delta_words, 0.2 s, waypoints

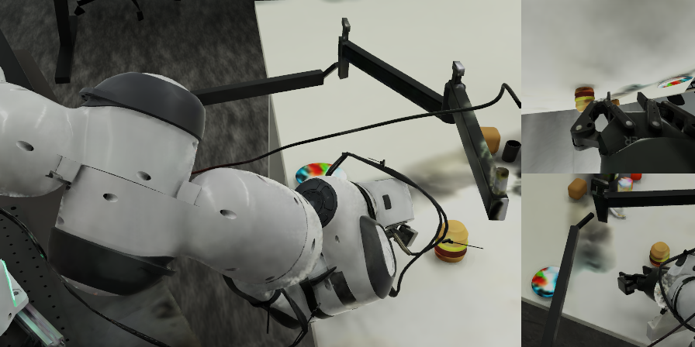R 214 763 1023, 43 59 68, -77 -16 62, 63. Camera 1614, 0 55 84, 100 0 0

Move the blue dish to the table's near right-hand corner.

R left 12 up 11 away 46 tipaway 4 cw 2 tipleft 4 close 9
